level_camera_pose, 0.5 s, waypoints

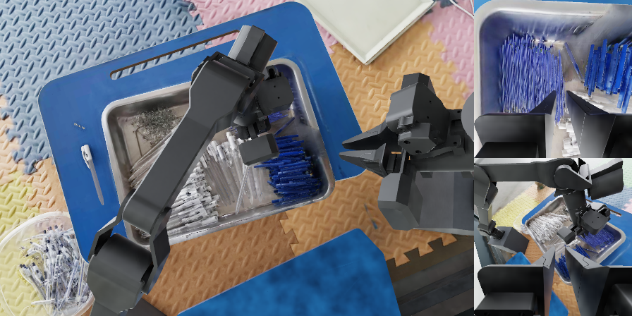R 146 488 96, -76 65 8, 34 29 89, 13. L 36 714 201, 28 96 8, 29 -1 -96, 13. Camera 761, 0 98 17, 100 0 0
R536622274424565508534529589013 L509678300528596508529499404013

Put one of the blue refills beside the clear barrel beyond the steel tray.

R536622274424565508534529590014 L509683301528596507528499404014
